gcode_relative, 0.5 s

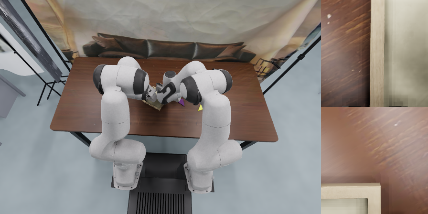R 498 -14 14, 1 0 -100, -48 -88 0, 21. L 487 163 14, 1 0 -100, -47 -88 0, 22. Camera -190 37 1125, 48 0 -88, 4 -100 2

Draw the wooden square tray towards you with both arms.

T1 G91 G1 X-3.0 Y-2.8 Z6.2 A-0.1 B0.2 C0.0 S4.7
T2 G91 G1 X-3.8 Y-3.0 Z4.5 A-0.4 B-0.2 C-0.2 S6.0
